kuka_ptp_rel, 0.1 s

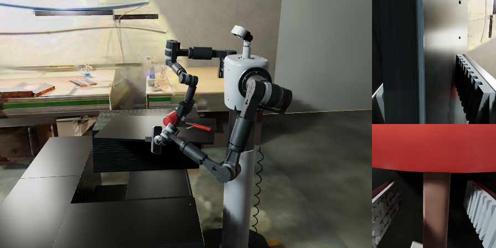R joints 3 94 -8 -100 78 97 137, 357 -123 353, 28 -20 -94, -56 -83 1, 55. L joints -106 -85 126 -102 -61 58 -36, 526 38 309, 15 -93 -34, -8 -36 93, 34. Camera 534 1775 1031, -10 -93 -34, -99 11 0

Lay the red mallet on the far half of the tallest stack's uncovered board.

R: PTP_REL {A1 0.08, A2 -0.34, A3 -0.06, A4 0.02, A5 -0.16, A6 -0.20, A7 -0.55}
R: GRIP(18.7)
L: GRIP(0.0)
